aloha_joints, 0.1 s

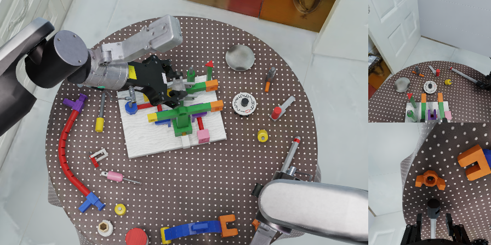R joints 85 50 -114 -122 -28 14 70, 319 -173 52, 20 -9 -97, 38 92 -1, 41. L joints -71 42 73 -89 -46 40 -43, 488 31 208, 19 -68 -70, -96 -26 0, 31. Camera 123 -6 1075, 32 2 -95, 6 -100 0
[-1.236, 0.737, 1.269, -1.553, -0.806, 0.698, -0.743, 0.45, 1.476, 0.866, -1.997, -2.122, -0.492, 0.253, 1.221, 0.59]

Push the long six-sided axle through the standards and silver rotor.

[-1.236, 0.737, 1.268, -1.553, -0.806, 0.698, -0.743, 0.00, 1.510, 0.835, -2.082, -2.088, -0.471, 0.272, 1.147, 0.59]
